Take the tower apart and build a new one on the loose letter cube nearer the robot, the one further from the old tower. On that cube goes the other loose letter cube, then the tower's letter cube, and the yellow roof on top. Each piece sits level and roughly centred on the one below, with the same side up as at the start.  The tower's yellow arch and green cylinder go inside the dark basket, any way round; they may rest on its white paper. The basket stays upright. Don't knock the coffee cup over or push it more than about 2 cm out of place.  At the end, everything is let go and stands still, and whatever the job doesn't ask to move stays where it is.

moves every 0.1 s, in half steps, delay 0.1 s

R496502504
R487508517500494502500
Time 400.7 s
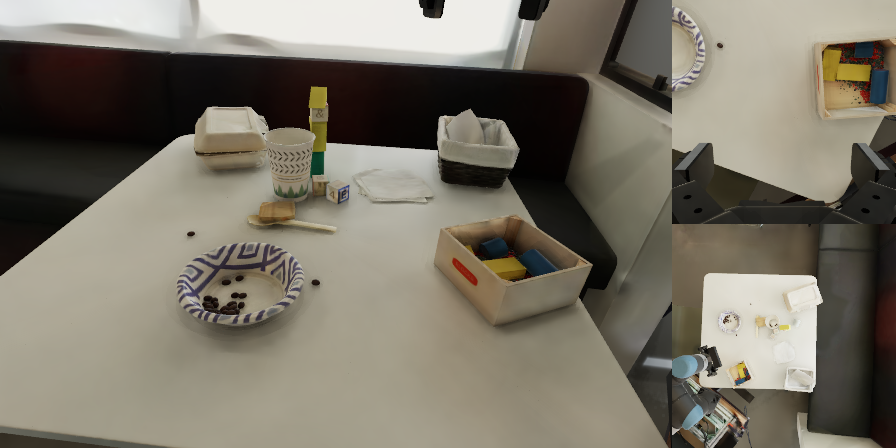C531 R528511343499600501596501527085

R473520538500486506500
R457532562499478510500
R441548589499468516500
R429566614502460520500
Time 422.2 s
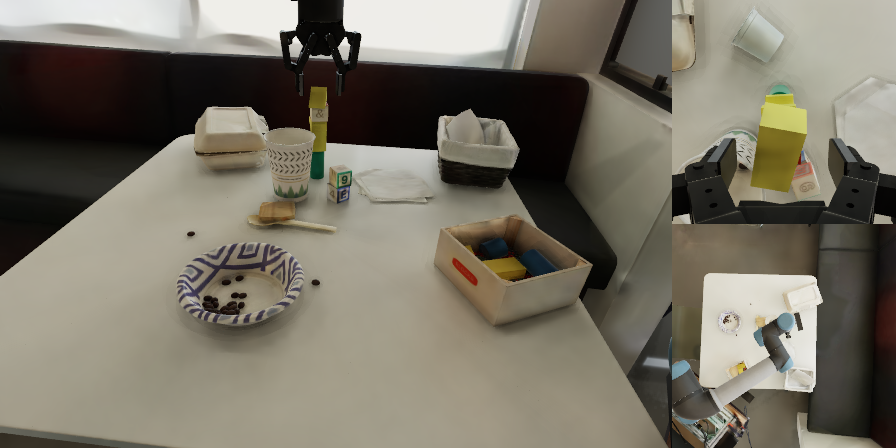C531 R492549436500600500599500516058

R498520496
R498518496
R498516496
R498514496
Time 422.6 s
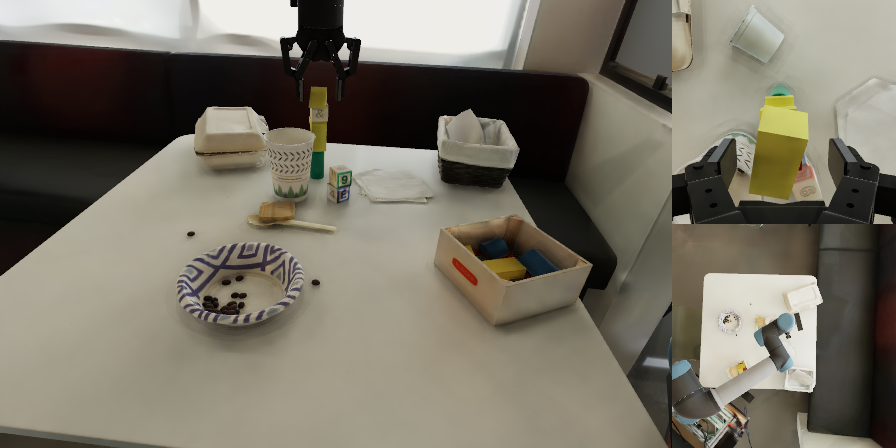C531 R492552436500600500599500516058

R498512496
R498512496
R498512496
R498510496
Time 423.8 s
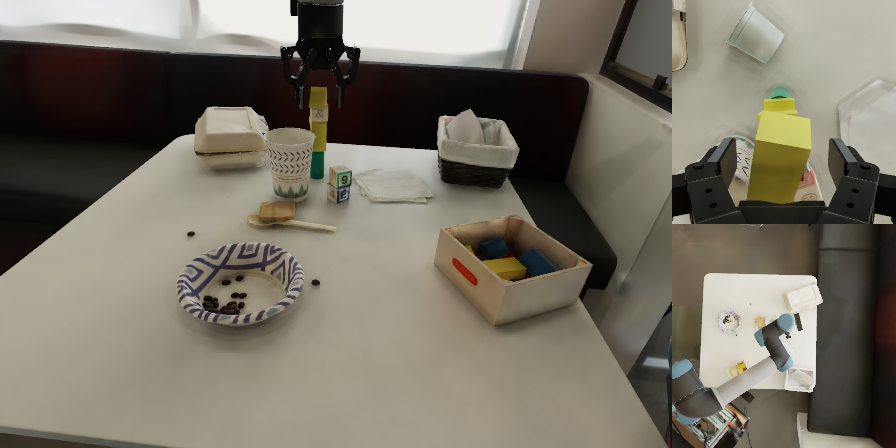C531 R492555436500600500599500516058

R498506496
R498506496
R498504496
R498504496
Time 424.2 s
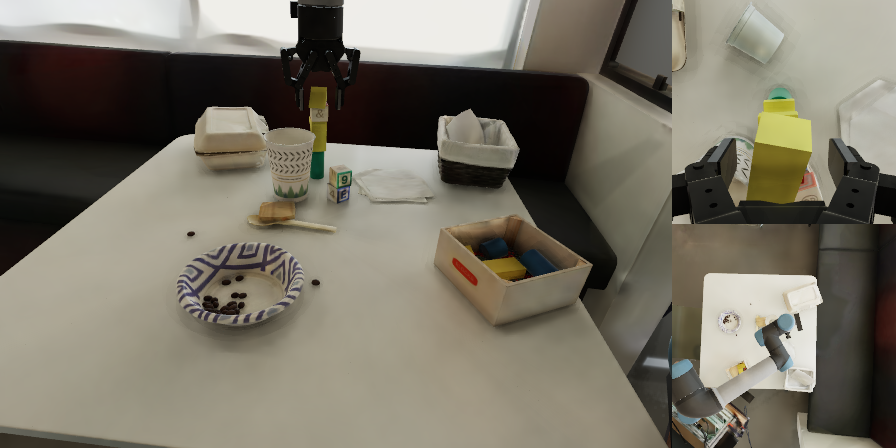C531 R492556436500600500599500516058

R498502496
hold
hold
hold
hold
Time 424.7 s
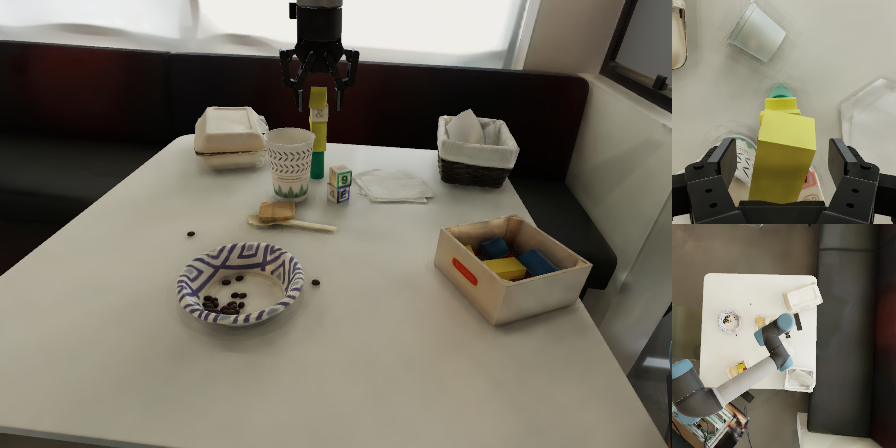C531 R492556436500600500599500516058

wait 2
R502500500500500500460
R502500500500500500460
R502498500500500500460
hold
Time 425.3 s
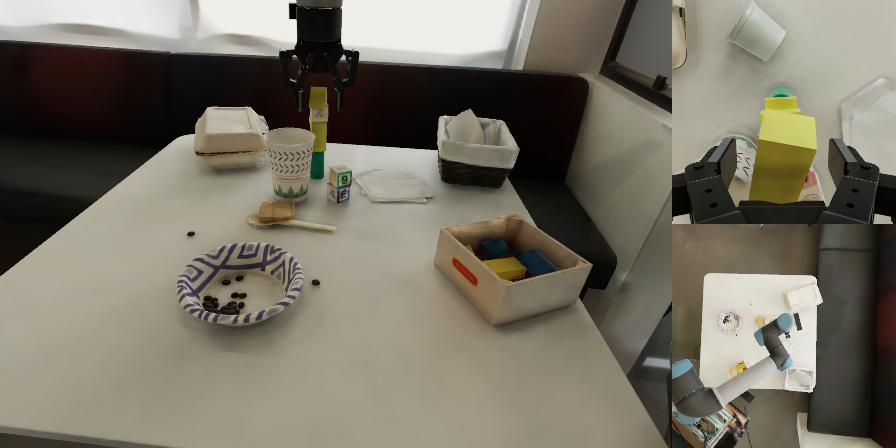C531 R492556435501600500599499516052

R500498502500500500460
R500496502500500500470
R500496502500500500472
R500496502500500500472
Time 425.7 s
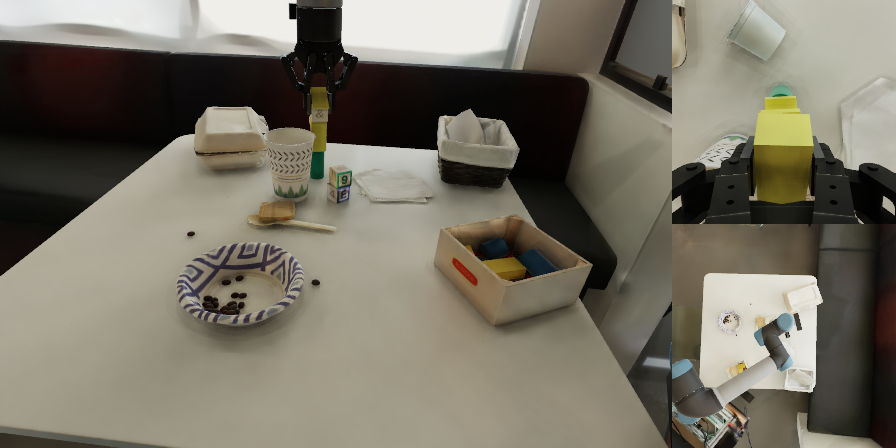C531 R492556435501600500599499516028

R502482498500502500472
R505470492500506500490
R507464487502518500490
R511462483502532500490
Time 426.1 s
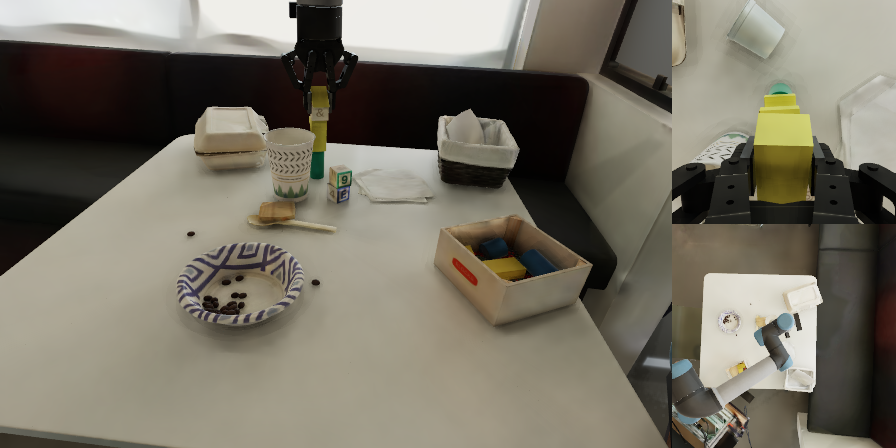C531 R492555435501600499599499515028

R512464477502542500490
R516468471502550500490
R517470466500552502490
R517470462500554502490
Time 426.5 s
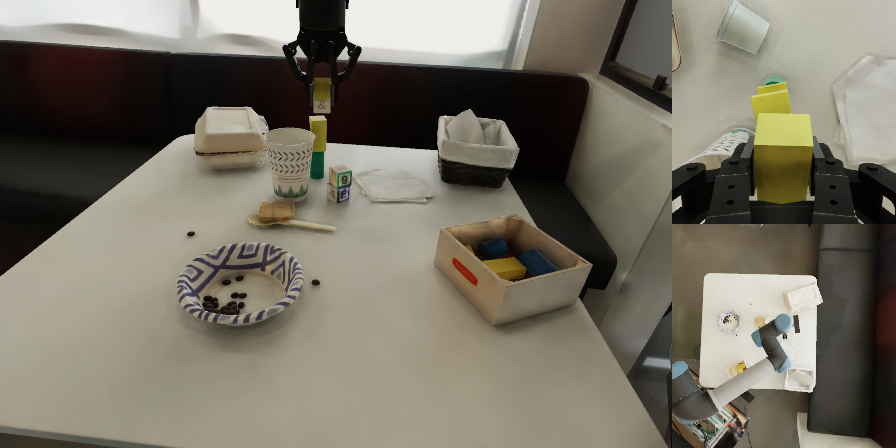C531 R493551433501600500600499500028

R517470462500556502490
R519470460500556500490
R514476471500542500490
R510482479500530500490
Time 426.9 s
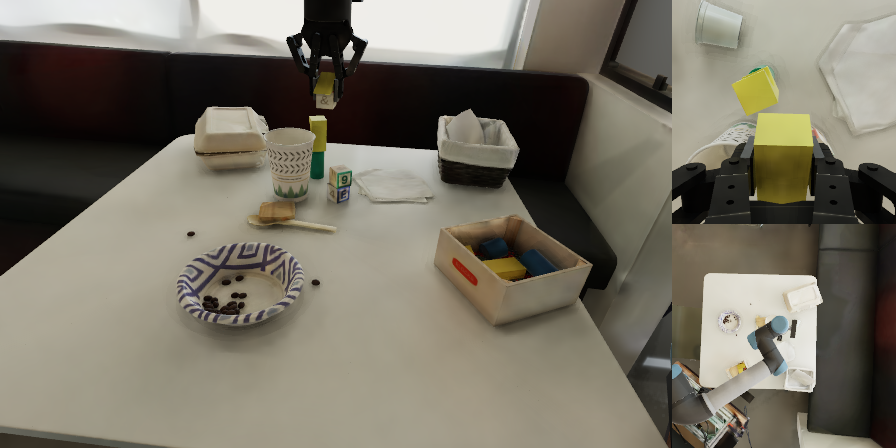C531 R495548428501600500597499477028

R505488488500516500490
R503492492500508500490
R502496496
R502496496
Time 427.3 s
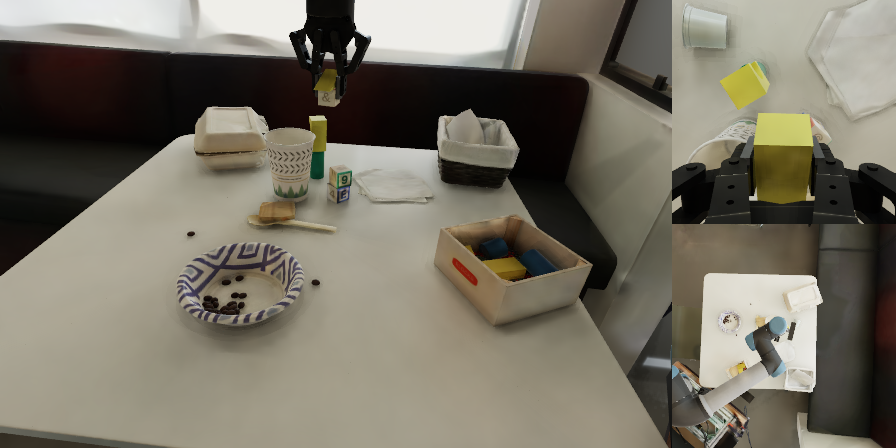C531 R496547427501600499595499468028

R500498498
R500498498
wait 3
R500504498502504500490
R501512494502514500490
R505524488502528500490
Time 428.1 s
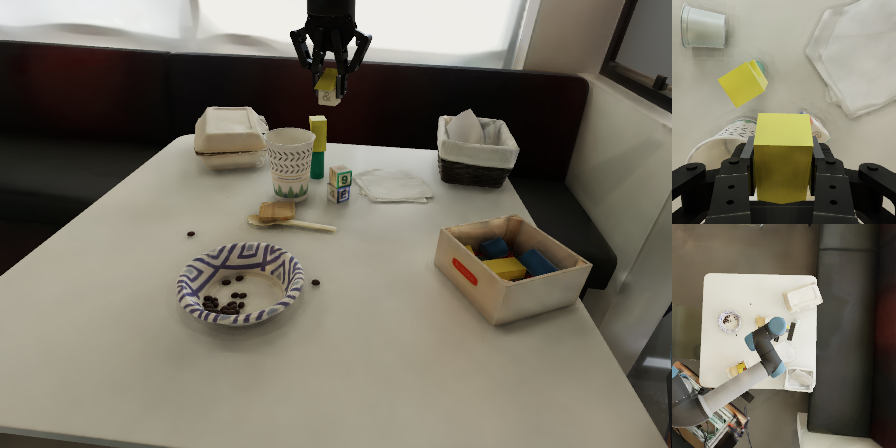C531 R496546426501600500594499467028

R508540481500544500490
R514552473500560500490
R517564466500572500490
R519570460500582500490
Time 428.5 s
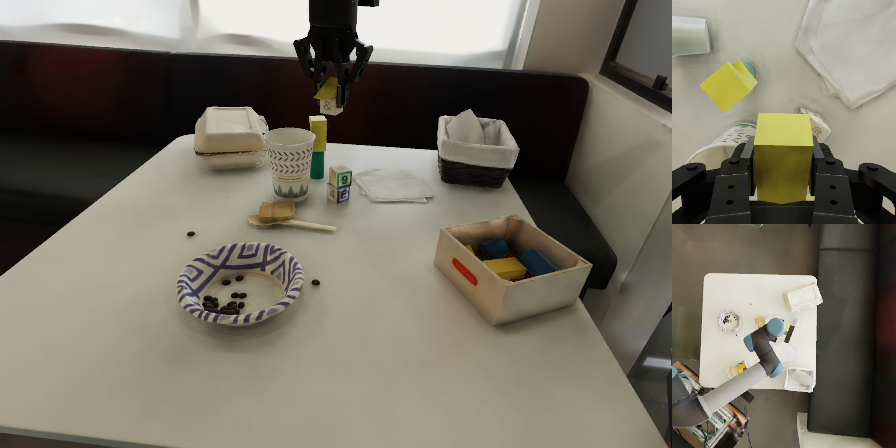C531 R497550424501600500588499452028

R520572456500586500490
R522570456500586500490
R521564458500580500490
R519554462500568500490
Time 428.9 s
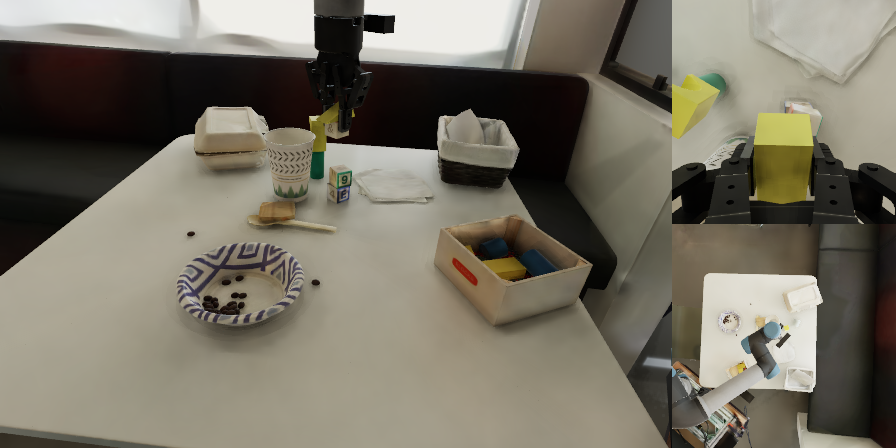C531 R500559419501600499566499425028

R514542471500552500490
R508528481500534502490
R505516490502520502490
R502508496502510502490
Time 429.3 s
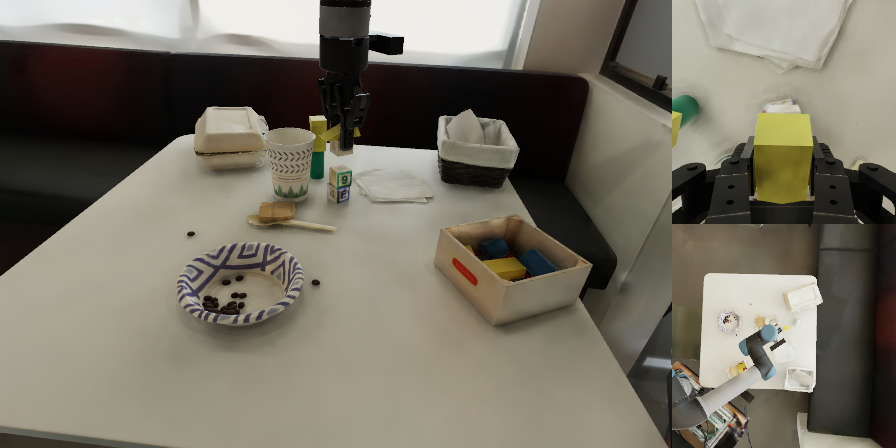C531 R502564415501600499547499412028

hold
hold
hold
hold
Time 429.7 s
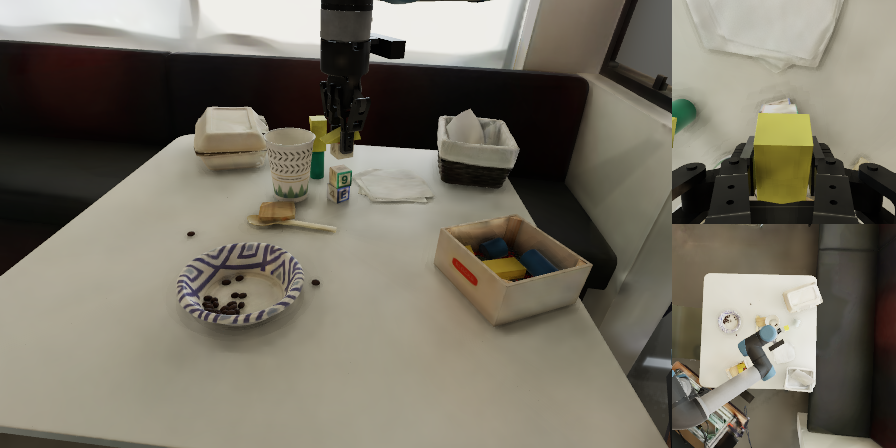C531 R502565414500600500544500410028

hold
R500502502
R502504500
R502506500
R502508500
R502508498
R502510498
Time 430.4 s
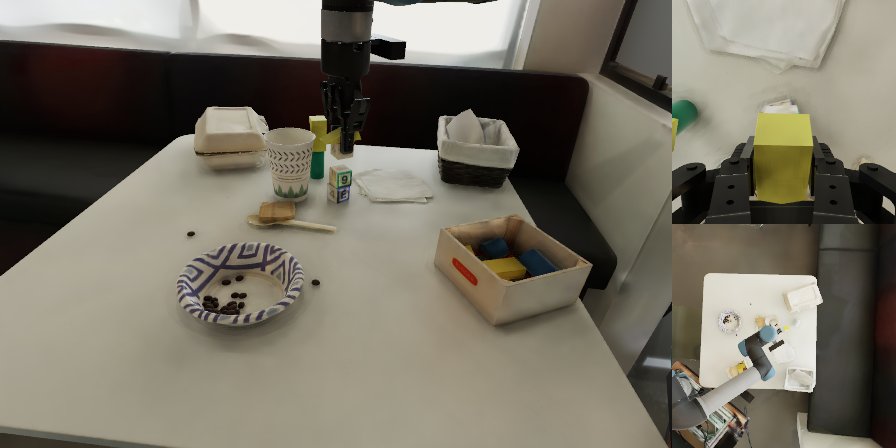C531 R502565415500600500544500410028

R502512498
R502512498
R502512498
R500514498
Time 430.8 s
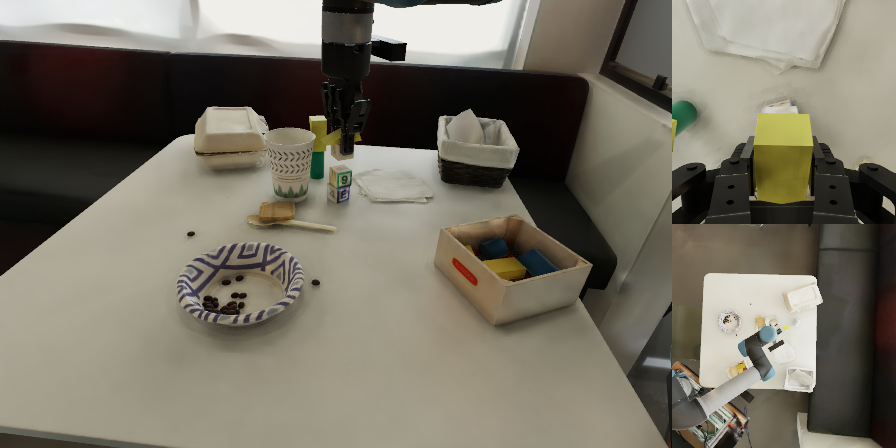C531 R502566415500600501544501410028

R500514498
R500516498
R502516498
R502516498
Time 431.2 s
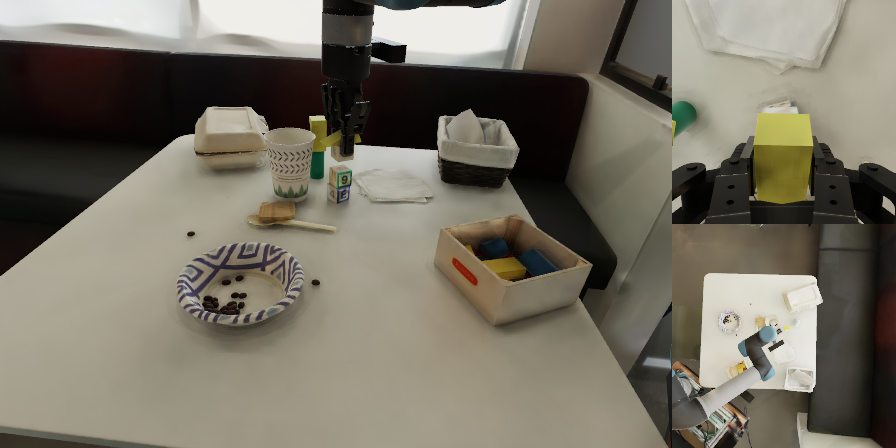C531 R502566415500600501544501410028

R502516498
R502516498
R502516498
R502516498
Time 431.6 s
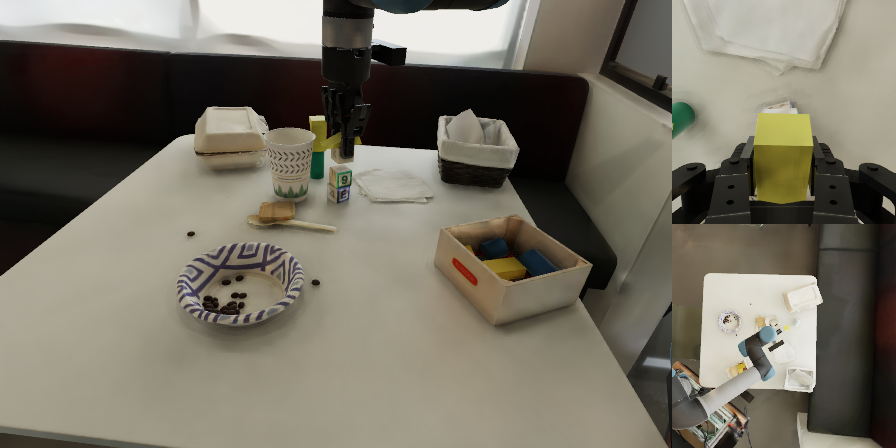C531 R502567415500600501544501410028

R502516498
R500516498
R500516498
R500516498
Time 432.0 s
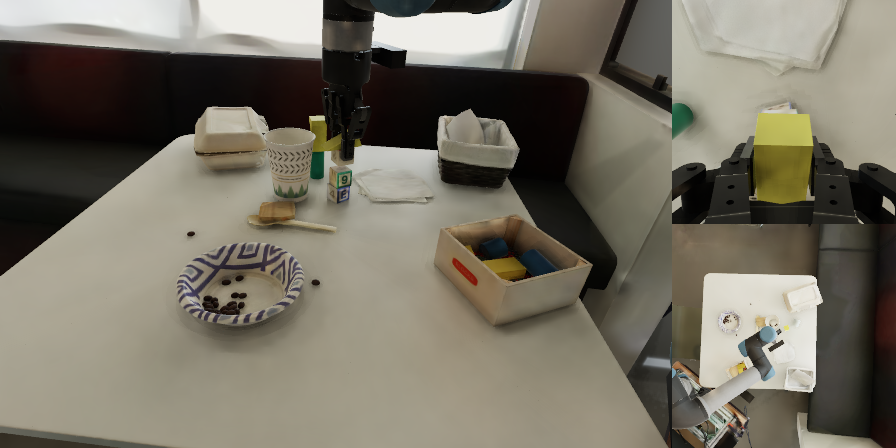C531 R502568415500600501544501410028

R500516498
R500516498
R502516498
R502518498
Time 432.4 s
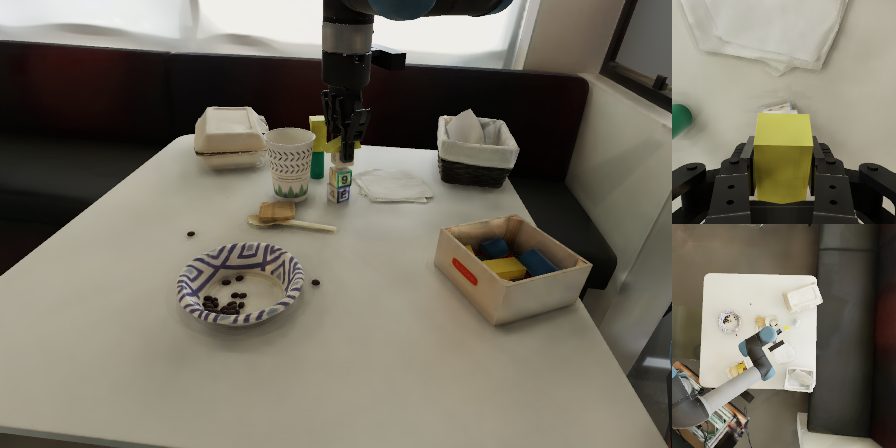C531 R502569415500600501544501410028

R502516498
R500516498
R500516498
R500516498
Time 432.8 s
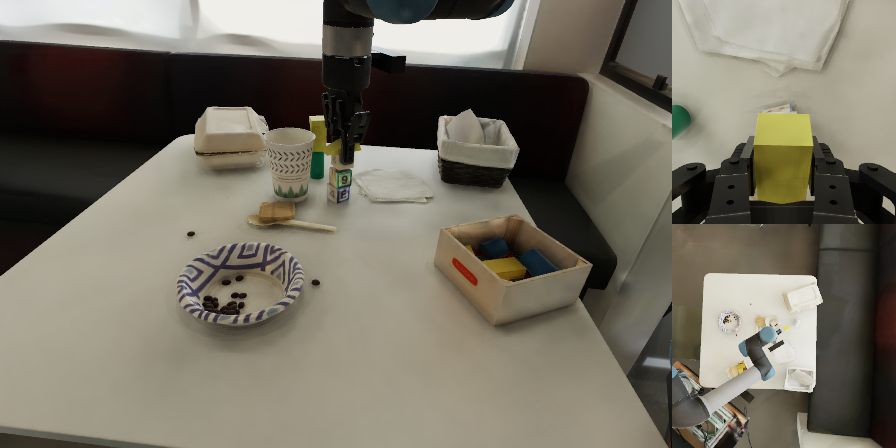C531 R502570415500600501544501410028

R500516498
R500516498
R500516498
R500518496
